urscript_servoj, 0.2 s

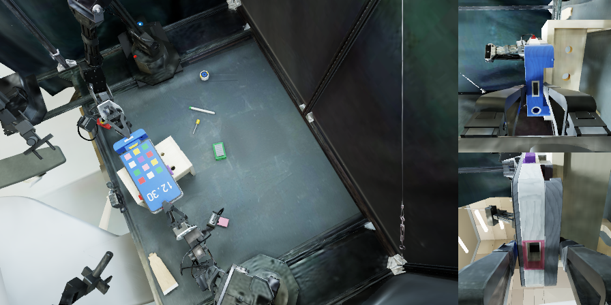R joints 40 9 66 34 -80 82, -154 -110 145, -13 99 1, -1 1 -100, 34. L joints -62 13 55 109 80 -68, -179 137 150, 11 -99 -1, 0 1 -100, 23. Camera -40 -298 1037, 13 27 -95, 90 -44 0
servoj([0.6987, 0.1654, 1.1455, 0.6020, -1.3919, 1.4354]) # right
rq_move(107) # right
servoj([-1.0814, 0.2242, 0.9513, 1.9095, 1.4042, -1.1912]) # left
rq_move(157) # left

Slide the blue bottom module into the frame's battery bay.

servoj([0.6880, 0.1840, 1.1525, 0.5953, -1.3908, 1.4338]) # right
rq_move(255) # right
servoj([-1.0544, 0.2376, 0.9446, 1.9344, 1.3991, -1.2007]) # left
rq_move(255) # left
